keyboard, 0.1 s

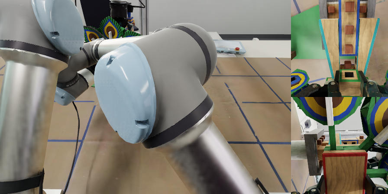R -152 367 690, 45 0 90, 1 -100 -1, 63. L -127 336 775, -5 98 -17, 95 0 -31, 32. Camera 587, 0 67 75, 100 1 0

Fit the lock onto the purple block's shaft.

R> x39 L> f2 s1 x32
